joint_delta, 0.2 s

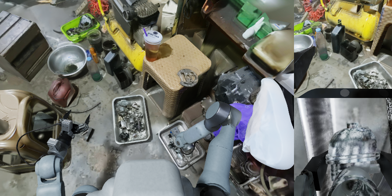R joints -157 -69 49 94 129 2 18, 346 -201 57, 13 6 -99, 45 -89 0, 62. L joints 100 -63 -73 -135 -39 35 24, 421 331 521, 93 -25 -27, -26 -97 0, 101. Camera 35 6 1474, 43 -2 -90, -3 -100 1

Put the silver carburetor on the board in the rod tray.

R488497500488500502497514
